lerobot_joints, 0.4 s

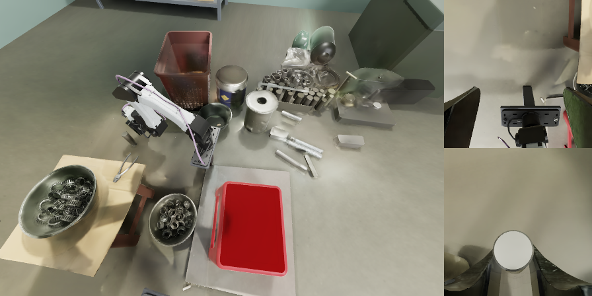R joints -11 154 52 81 0 0, 470 -399 68, 92 -17 -36, -18 -98 0, 27. L joints 11 85 110 -88 5 9, 270 351 510, 46 -1 -89, 0 -100 1, 87. Camera -150 0 811, 11 -46 -88, -97 -24 0
{"right_j1.pos": -10.8, "right_j2.pos": 153.8, "right_j3.pos": 51.5, "right_j4.pos": 81.3, "right_j5.pos": -0.2, "right_j6.pos": 0.1, "right_grip.pos": 31, "left_j1.pos": 11.0, "left_j2.pos": 85.0, "left_j3.pos": 109.5, "left_j4.pos": -87.6, "left_j5.pos": 5.4, "left_j6.pos": 9.3, "left_grip.pos": 100}

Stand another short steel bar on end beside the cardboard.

{"right_j1.pos": -10.7, "right_j2.pos": 157.4, "right_j3.pos": 53.7, "right_j4.pos": 82.1, "right_j5.pos": -0.2, "right_j6.pos": 0.0, "right_grip.pos": 18, "left_j1.pos": 11.0, "left_j2.pos": 85.0, "left_j3.pos": 109.5, "left_j4.pos": -87.6, "left_j5.pos": 5.4, "left_j6.pos": 9.3, "left_grip.pos": 100}
